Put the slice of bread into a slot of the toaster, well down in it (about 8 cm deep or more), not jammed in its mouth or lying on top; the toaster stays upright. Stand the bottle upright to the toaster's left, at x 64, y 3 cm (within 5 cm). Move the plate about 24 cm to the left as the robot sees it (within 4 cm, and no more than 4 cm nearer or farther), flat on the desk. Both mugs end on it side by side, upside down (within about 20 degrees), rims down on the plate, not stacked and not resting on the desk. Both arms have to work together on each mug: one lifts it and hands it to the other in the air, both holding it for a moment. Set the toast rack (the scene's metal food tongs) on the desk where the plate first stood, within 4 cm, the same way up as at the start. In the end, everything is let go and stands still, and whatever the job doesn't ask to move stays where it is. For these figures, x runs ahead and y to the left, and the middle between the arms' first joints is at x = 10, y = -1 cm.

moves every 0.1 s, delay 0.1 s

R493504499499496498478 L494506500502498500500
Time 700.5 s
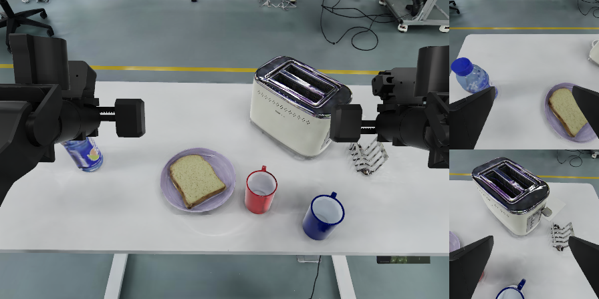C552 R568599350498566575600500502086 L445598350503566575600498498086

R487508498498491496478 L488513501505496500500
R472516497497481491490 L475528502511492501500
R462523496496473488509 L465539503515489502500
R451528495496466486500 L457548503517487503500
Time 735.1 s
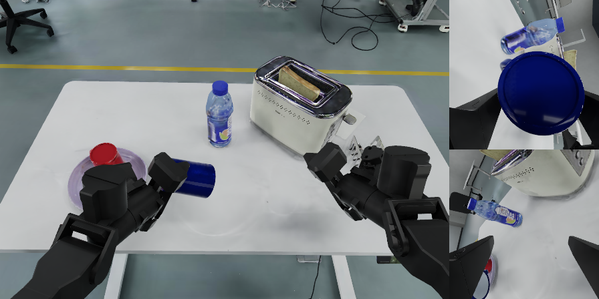C552 R555627343470552580573567484085 L473626334543540581557418509066

R558519534494497468500 L440513500499494537500
R556519533492495470500 L439514501497495537500
R557517533490492472500 L438513504494497536500
R557516531489490474500 L437514506490497535500
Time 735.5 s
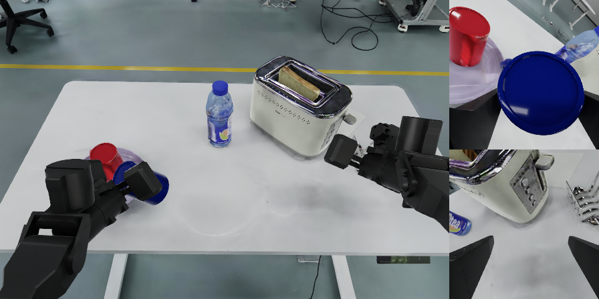C552 R574634355487567573593534486085 L451631335518555582586451514066

R557515528489490478500 L438512509488499531500
R553514526489489481500 L441511511487501528500
R539509519492492487500 L458508509490502519500
R526505512494494492500 L474505507493502512500
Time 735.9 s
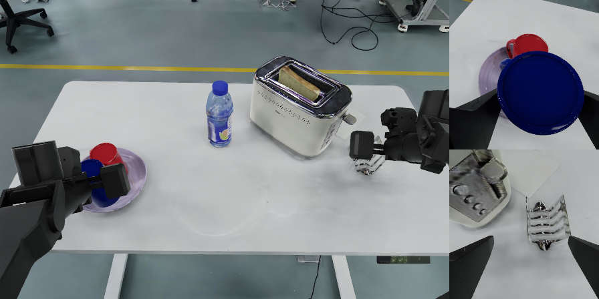C552 R598641366498581559600502500085 L426635339491570571599495517066

R511502505498498497500 L488502504496501505500
R503501501 L495500501
hold
hold
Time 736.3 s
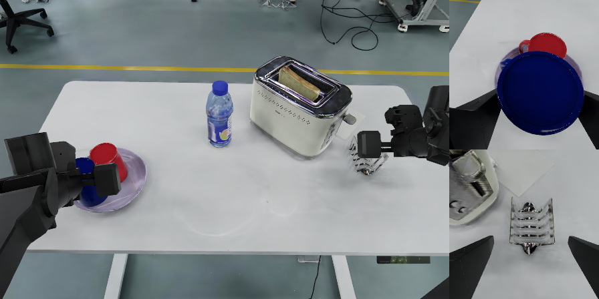C552 R600642367499582557600500502085 L423636339489572569599499516066

hold
hold
R502505505 L501508503
R502510510 L502515505
R502516515500501500500 L502521507
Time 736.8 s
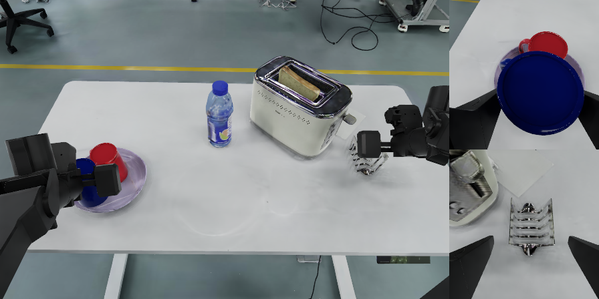C552 R601643369499582557600500501085 L424639340490572569599499515067

R503520517 L502524508
R501522517 L501520508
R501521515 L500514506
R500517512 L500510504
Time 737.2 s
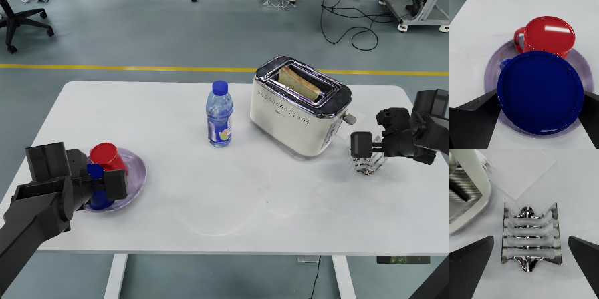C552 R601652375499582557600500501085 L424647343490572569599499515067

R500514510 L501509504
R501509507500501500494 L501505502500499500520
R501504504500501500494 L500501500501500500520
R500501501500500500488 L500500499500500500512
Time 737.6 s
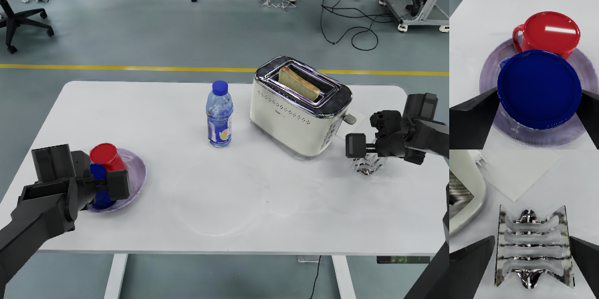C552 R601656378500582557600500500079 L424649344489572569599499516081

R500500500500500500488
R500500500499500500494
R500500500500500500488
R500500500500500500494
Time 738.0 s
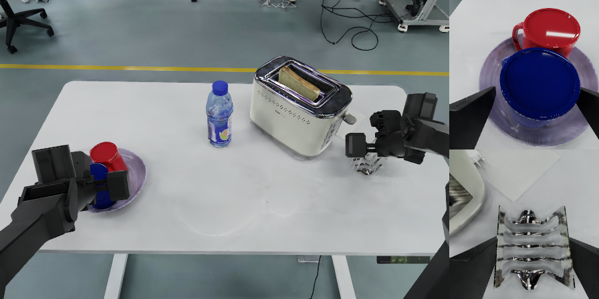C552 R601656378500582557600500500069 L425649344490572569599499516086

R500501500500500500488
R500501500500500500488
R500500500500500500494
R500500500500500500488
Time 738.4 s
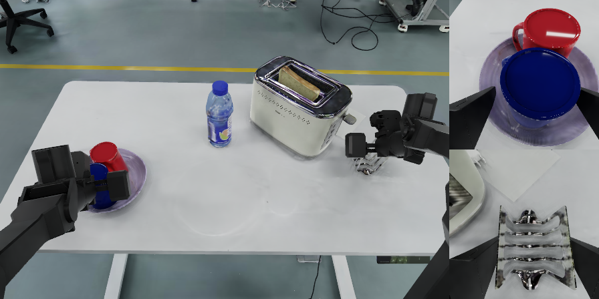C552 R601656378500582557600500500066 L425649344490572569599499516086

R500500500500500500494
R500492500500500500494 L500495496
R500483500500500500494 L502491491
R490479483500500500504 L503480480
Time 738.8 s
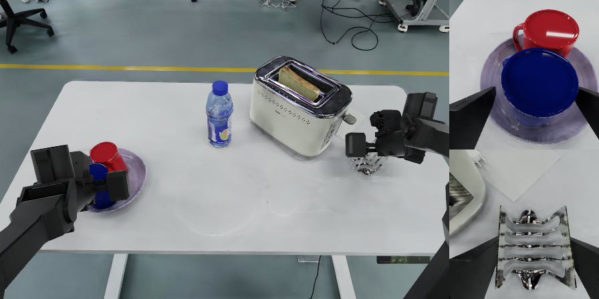C552 R601654378500583556600501500066 L425647342489572569599499516086

R480481465 L506472471
R467490454499498500500 L506468467
R459497452499496500500 L506467468
R449500458500492500500 L505476477
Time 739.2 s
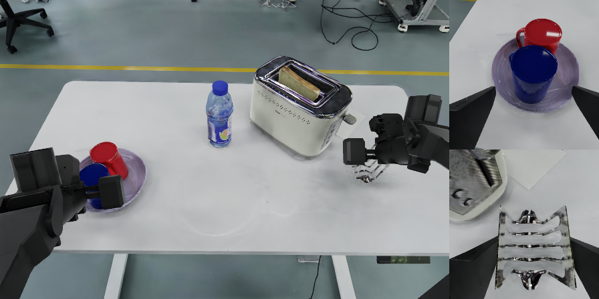C552 R590648362498583556600500503066 L427635331489572569599499516086

R444500465500490500500 L503485485
R439499476500487500500 L501494493
R436499482500485500500 L501498498
R434499490500484500500
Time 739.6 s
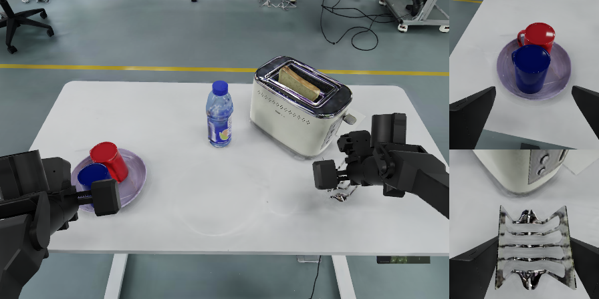C552 R566647351489583555598500521066 L427631327489572569599499516086

R433499495500484500500
R433499500501484500500
R433499503501485500500
R433499506500486501500
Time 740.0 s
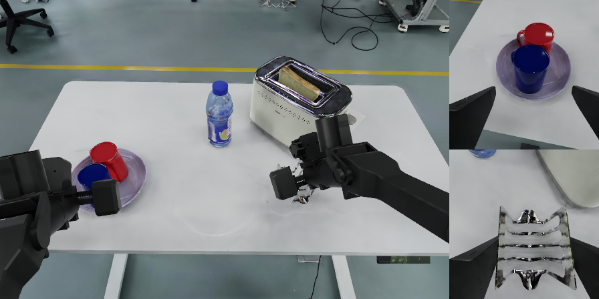C552 R538647350477583551591500542066 L428631327489571569599499516086

R433498507500487501500
R434498508500488500500
R434498508500489500500
R434497509501491500500
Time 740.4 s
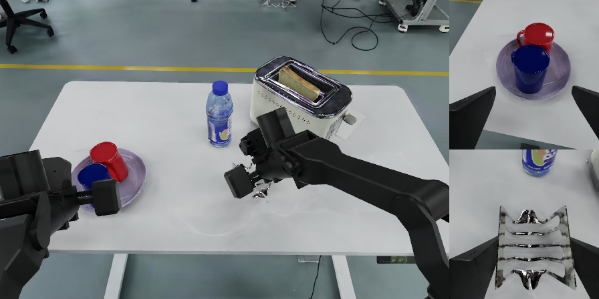C552 R511647353468583546582500557066 L428631327489571569599499516086

R434497508501492501500
R440499507501493501500
R447502506500493500500
R468512504500496500500
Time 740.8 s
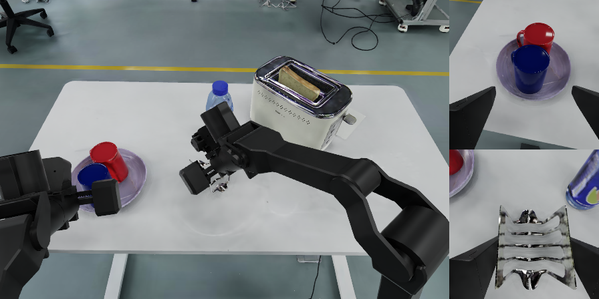C552 R487648356463582543575500566066 L428631327489571569599499516086

R486520502
R498521501
R500516501
R500506500500500500520
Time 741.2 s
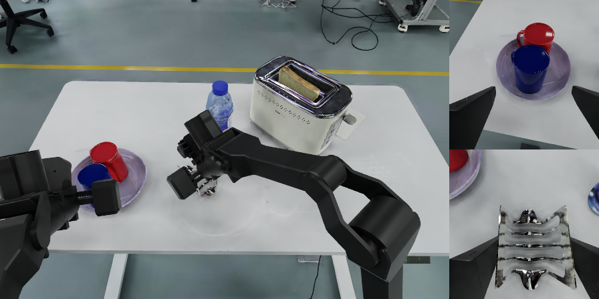C552 R484655356462583542574500567066 L428631327489571569599499516086

R500501500500500500520
R500500500500500500513
hold
hold
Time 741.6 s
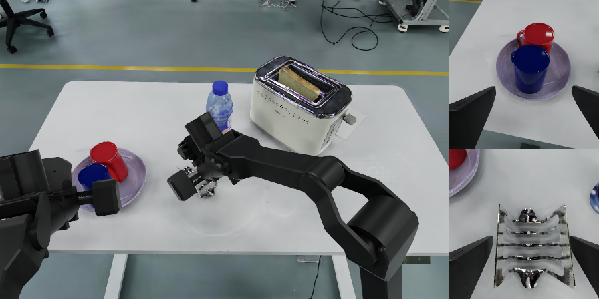C552 R484656357462583542574500567086 L428631327489571569599499516086

hold
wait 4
R502495498
R505491495
R510479489
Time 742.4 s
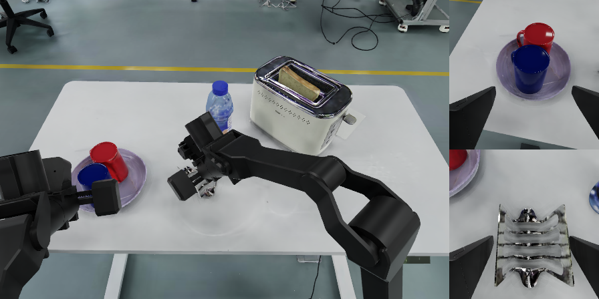C552 R484654356462583542574500567086 L428631327489571569599499516086

R514470484
R516465481
R516466481
R512476486
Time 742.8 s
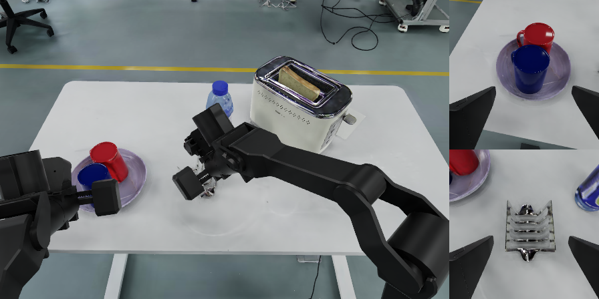C552 R489643350462582542574500567086 L428631327489571569599499516086

R507485491
R504494496
R502498499
hold
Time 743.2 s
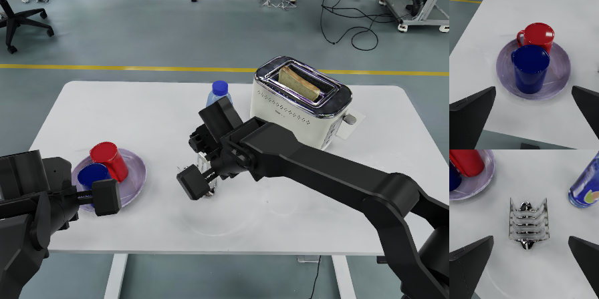C552 R492637347462582542574500567086 L428631327489571569599499516086

hold
hold
hold
hold
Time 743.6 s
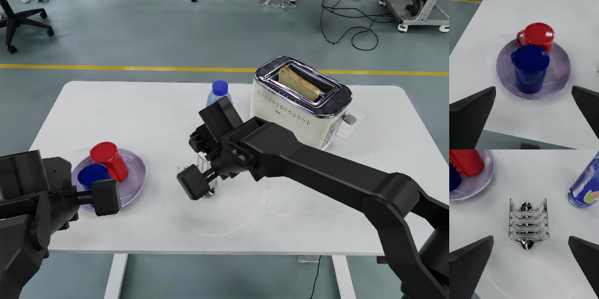C552 R492637347462582542575500567086 L428631327489571569599499516086

hold
hold
hold
hold
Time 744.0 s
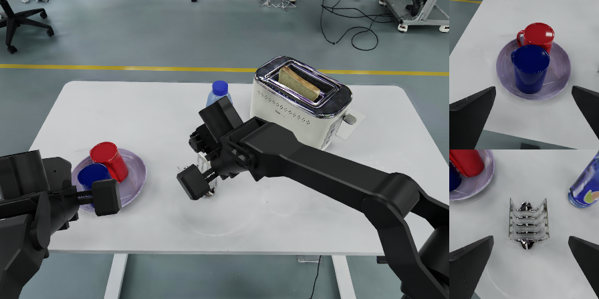C552 R492637347462582542575500567086 L428631327489571569599499516086

hold
hold
hold
hold
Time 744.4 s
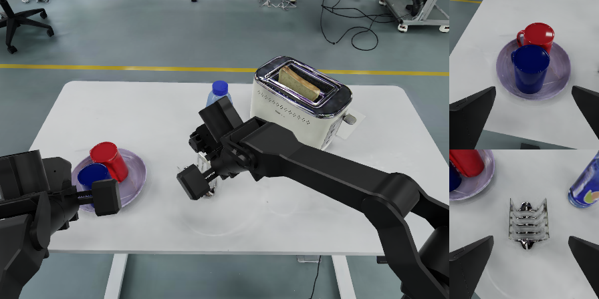C552 R492637347462582542575500567086 L428631327489571569599499516086

done
